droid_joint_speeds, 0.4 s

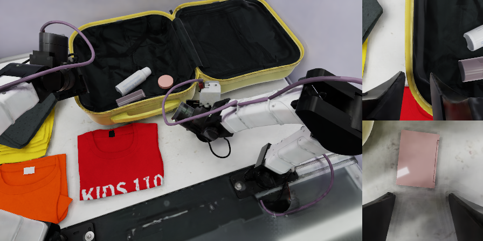R joints 46 80 30 -21 47 59, 236 -209 22, 68 -34 -64, -40 -92 7, 73. L joints -26 93 74 -33 -17 -21, 385 162 154, 67 1 -74, 3 -100 1, 37. Camera -117 -8 719, 47 -15 -87, -31 -95 -1

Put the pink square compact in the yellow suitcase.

[0.01, 0.01, 0.01, -0.01, 0.01, 0.01, 0.20, 0.00, 0.00, 0.00, 0.00, 0.00, 0.00, 0.60]
